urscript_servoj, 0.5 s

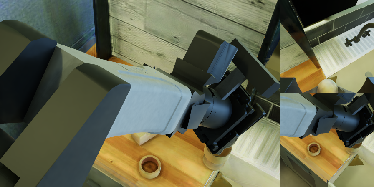R joints -3 95 47 0 19 20, 380 -59 82, 62 -35 -70, -50 -87 -1, 37. Camera 16 -131 633, 51 34 -79, 56 -83 0
servoj([-0.0497, 1.6518, 0.8221, -0.0016, 0.3256, 0.3527])
rq_move(127)

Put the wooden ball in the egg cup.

servoj([-0.0524, 1.6521, 0.7785, 0.0177, 0.3233, 0.3512])
rq_move(166)
